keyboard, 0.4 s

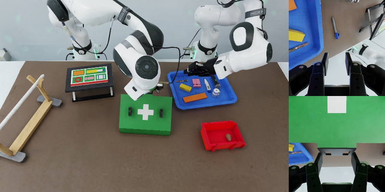R 19 698 565, 4 88 47, -100 1 7, 56. L 218 678 648, -68 65 33, -72 -67 -19, 34. Camera 847, 1 80 60, 100 -1 0

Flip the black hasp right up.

R> r2 s1 x33
